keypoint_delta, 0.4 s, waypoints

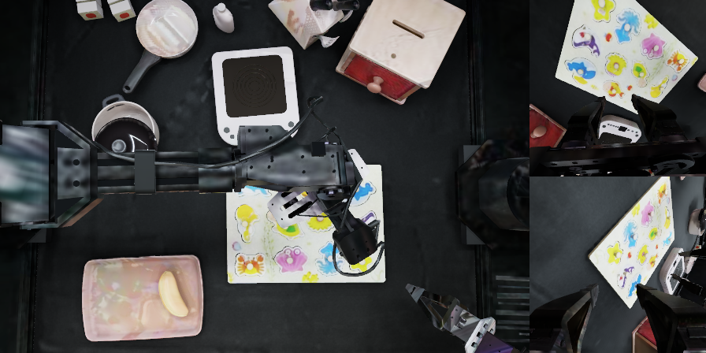R 263 585 -155, -60 69 40, -59 -72 37, 42. L 89 590 8, 6 99 -12, -84 -2 -54, 46. Camera 677, 2 100 7, 100 -2 0

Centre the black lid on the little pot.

R500500500 L376473522538503493497497545
